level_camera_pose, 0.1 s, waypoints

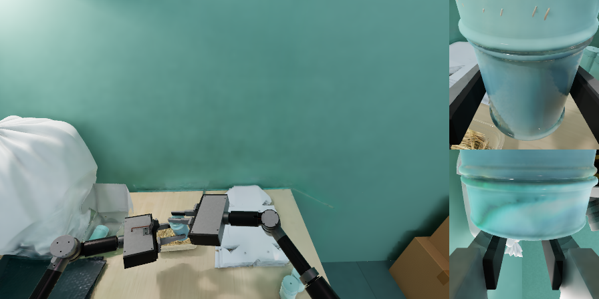R -161 539 436, -97 17 17, -18 -1 -98, 18. L -150 598 430, 93 16 34, 36 -10 -93, 47. Base. Camera 770, 0 55 83, 100 1 0
R460635359403517517482499402018 L463650357593516534536490407047 B500500500

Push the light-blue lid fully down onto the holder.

R460636359403518518482499402018 L463649357592516535536490407002
